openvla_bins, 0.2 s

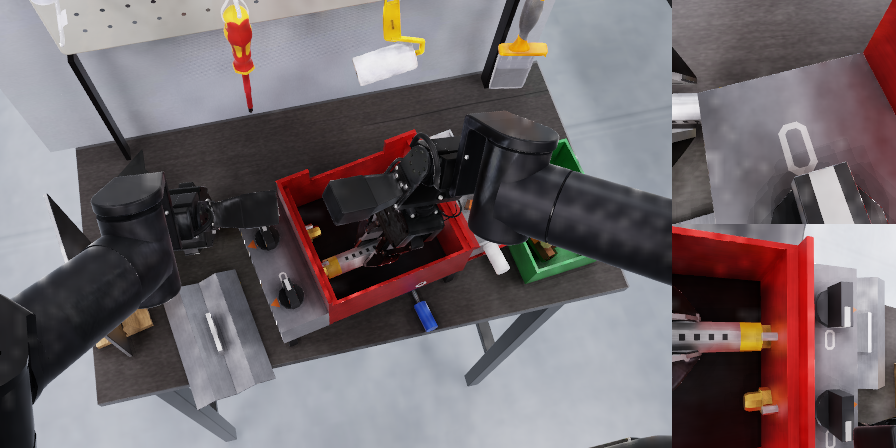R 48 33 916, -38 51 77, -39 -85 36, 24. L -191 -7 992, 4 0 100, 11 99 0, 33. Camera 953, 0 -39 -92

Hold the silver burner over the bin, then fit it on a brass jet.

129 128 129 128 128 128 89 129 129 135 128 128 128 79
